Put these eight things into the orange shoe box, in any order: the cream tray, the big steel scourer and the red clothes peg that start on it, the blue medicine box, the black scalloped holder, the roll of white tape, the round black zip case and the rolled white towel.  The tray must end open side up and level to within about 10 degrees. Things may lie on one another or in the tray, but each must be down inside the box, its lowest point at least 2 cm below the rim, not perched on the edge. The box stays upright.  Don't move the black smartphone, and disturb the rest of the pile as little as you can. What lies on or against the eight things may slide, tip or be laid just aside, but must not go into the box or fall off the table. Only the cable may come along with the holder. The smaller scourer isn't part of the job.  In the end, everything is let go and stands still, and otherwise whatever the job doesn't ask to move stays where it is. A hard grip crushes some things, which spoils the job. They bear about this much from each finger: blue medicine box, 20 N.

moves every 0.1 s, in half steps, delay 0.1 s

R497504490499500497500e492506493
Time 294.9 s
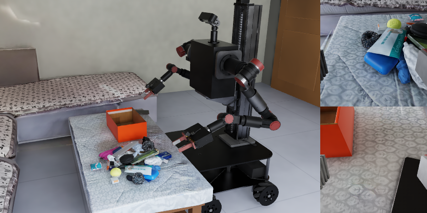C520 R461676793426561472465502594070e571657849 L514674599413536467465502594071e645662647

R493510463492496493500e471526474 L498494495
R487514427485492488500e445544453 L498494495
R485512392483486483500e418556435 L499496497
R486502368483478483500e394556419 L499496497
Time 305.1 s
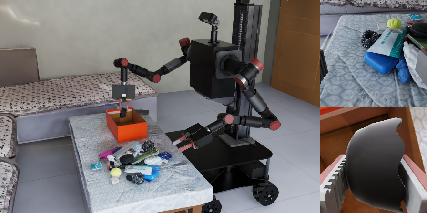C520 R435672715500596471401497490034e483634775 L514674599413536467465502594071e645662647

R428498650506508496500e468494550
R452498614504506495500e477494538
R476498570e484496524
R492498527e494498511
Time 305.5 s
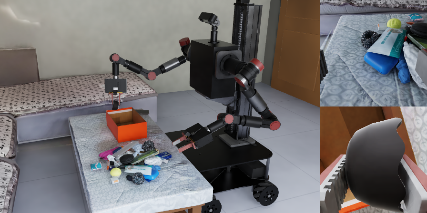C520 R421671743501597475400499495034e477633785 L514674599413536467465502594071e645662647

R499500504
hold
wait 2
R502530494509500499500e501502496
R502596488528500500500e506506489
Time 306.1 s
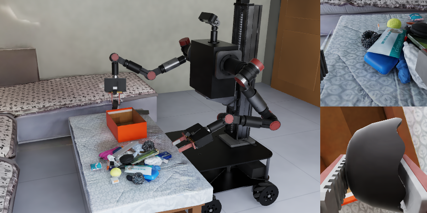C520 R420672745501597477400500495034e477633785 L514674599413536467465502594071e645662647

R504642495542500501500e510508485
R504618506535498503500e509506486
R502552507516498502500e505504493
R499510502
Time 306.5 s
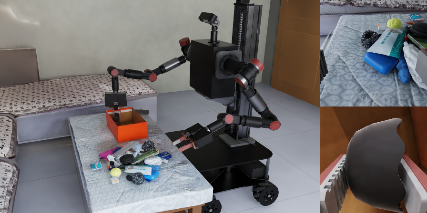C520 R422695744501600499400501494034e478634783 L514674599413536467465502594071e645662647

hold
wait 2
R499512504
R497522507498502499500
R497524507
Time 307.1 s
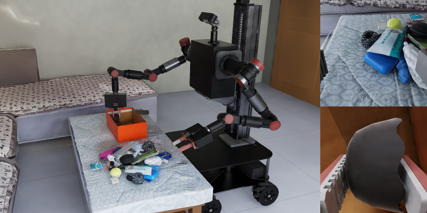C520 R421696745500600500400500494034e478634783 L514674599413536467465502594071e645662647

R499522504
R500522500
R500512500
R500504500500500500516
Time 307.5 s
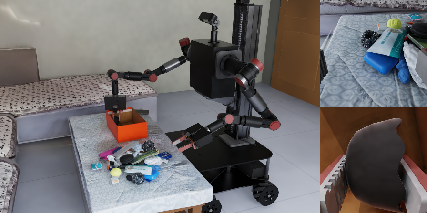C520 R420701746500600499400500495034e479635784 L514674599413536467465502594071e645662647

R500500500500500500516
R500500500500500500509
hold
hold
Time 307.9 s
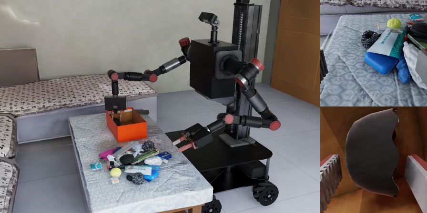C520 R420701746500600499400500495050e479636784 L514674599413536467465502594071e645662647

hold
R500488500
R500476500
R500476500
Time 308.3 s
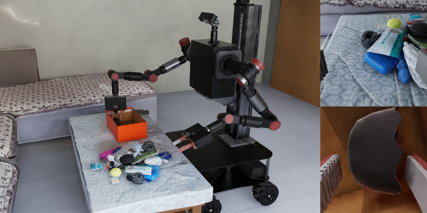C520 R421700746501600500400501495050e479636784 L514674599413536467465502594071e645662647

R500476500499500502520
R500474500499500502520e504498491
R500472500500500500512e502492488
R500472500
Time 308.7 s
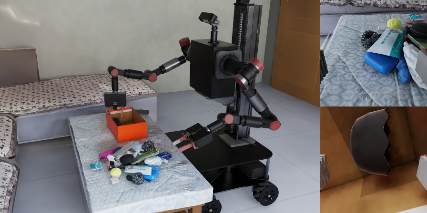C520 R420694746500600499400500496069e478635783 L514674599413536467465502594071e645662647

R502484501
R500494500
hold
hold
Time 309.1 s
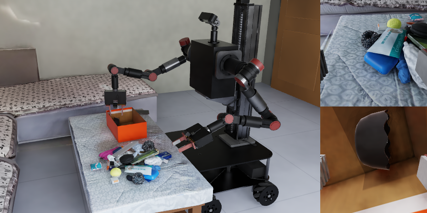C520 R420691746500600499400500496070e478634783 L514674599413536467465502594071e645662647

hold
L492502503e495504496
L475512514503506499500e482512485
L451524526508514497500e463522469
L428534539511520493500e441528452
L411538548510524491500e425530437
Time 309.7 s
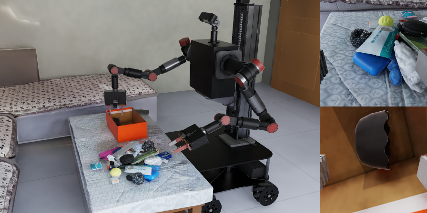C520 R420691746500600499400500496070e478634783 L507678603412539475472498596071e639665642

L402538555508528490500e413526426
L400538556505532487500e401520417
L402534550503536482500e390508411
L407528542501536479500e384496407
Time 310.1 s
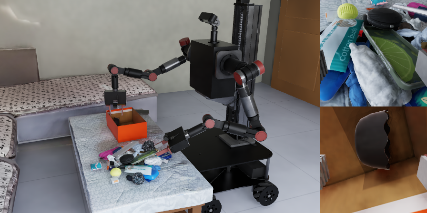C520 R420691746500600499400500496070e478634783 L487688615413549497493495600071e621669627

L418520529497534480500e386480405
L431512512495532479500e389466409
L444502496494528476500e396454413
L455492483493524478500e404446421
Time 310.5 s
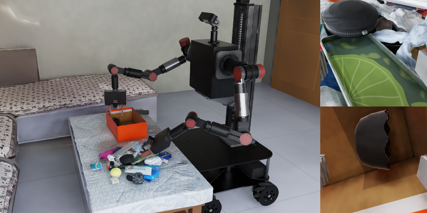C520 R420691746500600499400500496070e478634783 L472693620424563516517495598071e598665608

L466484472493520480500e419442431
L475478469494516483500e435442441
L484474470497512486500e449448453
L490480475497508490500e466460466
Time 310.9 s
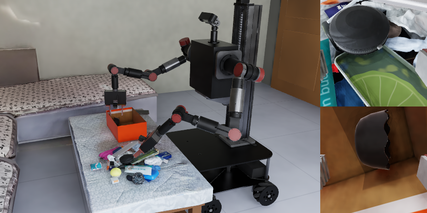C520 R420691746500600499400500496070e478634783 L466691615437574523530496595071e582654595

L493486485498504495500e482476480
L498494493e492490493
hold
hold
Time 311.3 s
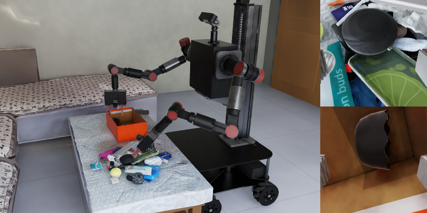C520 R420691746500600499400500496070e478634783 L465688613440577524533496594071e578650591

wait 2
L495510502
L488520504
L486524503
L490520505
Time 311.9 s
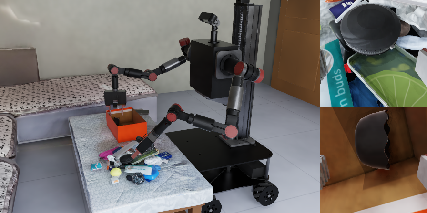C520 R420691746500600499400500496070e478634783 L464692613441577524533496594071e577650591

L490520505
L488522504
L486524503
L490516503
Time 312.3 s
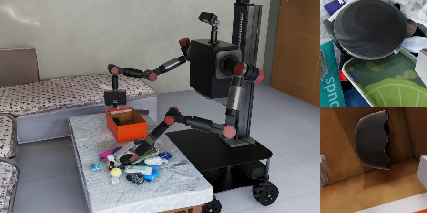C520 R420691746500600499400500496070e478634783 L461696613441577524533496594071e575651593

L490514505
L488516504
L485518505
L485518505
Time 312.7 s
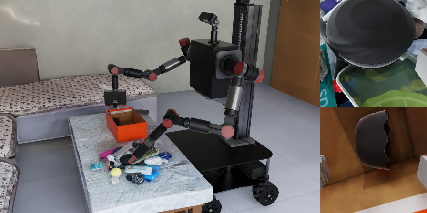C520 R420691746500600499400500496070e478634783 L459700614441577524533496594071e574651595

L492510505499500502494
L497502501499500502494
L498500499500500500488
L500500500500500500488
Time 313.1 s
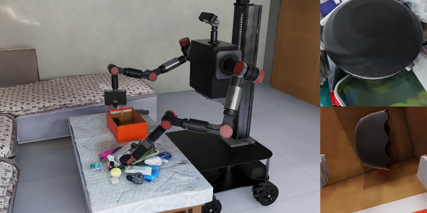C520 R420691746500600499400500496070e478634783 L457701615440577523533497594065e573652596

L500500500500500500488
L500500500500500500494
L500500500500500500494
L502488501500500500494
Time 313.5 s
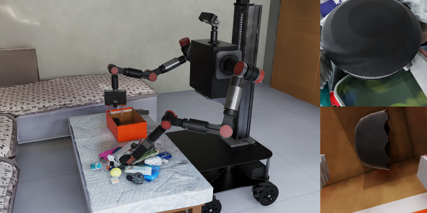C520 R420691746500600499400500496070e478634783 L457701615440577523533497594063e573652596

L503476499500500500504
L503472497
L503480497
L503480499
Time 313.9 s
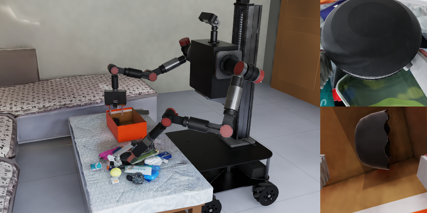C520 R420691746500600499400500496070e478634783 L458697615440577524534497594063e572651596

L502476501
L500472500
L501470498
L501478498
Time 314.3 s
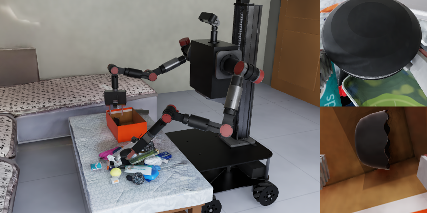C520 R420691746500600499400500496070e478634783 L458692615440577524533497594063e572650594

L501478498
L500474500
L498472499
L500472500
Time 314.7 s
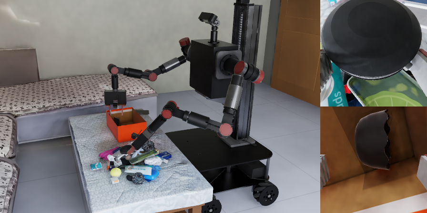C520 R420691746500600499400500496070e478634783 L458687615440577524533497594063e571648593

L500474500
L500474500
L500472500
L498472499
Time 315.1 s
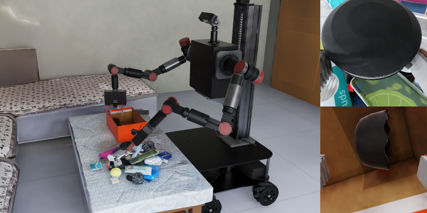C520 R420691746500600499400500496070e478634783 L458682615440577524533497594063e570646592

L498472499
L500476500
L500488500
hold
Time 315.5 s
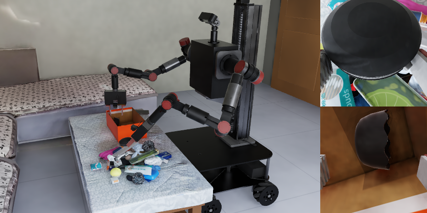C520 R420691746500600499400500496070e478634783 L458677615440577524533497594063e568645591

hold
hold
L502506518498502499500e498504506
L509522572496508499500e494516521
L520536640494518498500e489530541
